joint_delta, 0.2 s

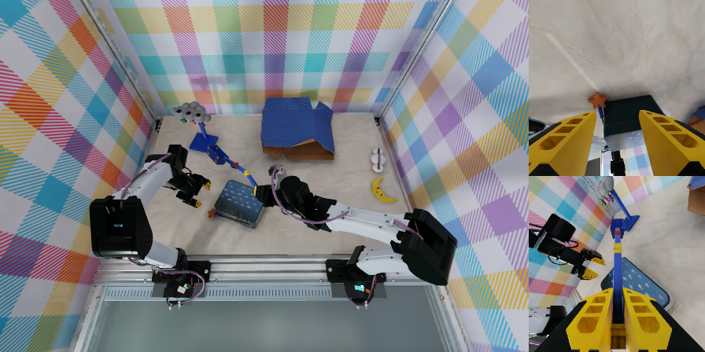R joints 56 77 39 14 1 43, 240 29 170, 54 74 -41, 42 -66 -62, 11. L joints 0 88 59 -59 19 -66, 260 247 79, 2 -32 -95, 90 -41 16, 56. Camera -109 0 850, 51 1 -86, 0 -100 -2

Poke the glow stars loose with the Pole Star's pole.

R486558531534476336489 L497519474457476484501
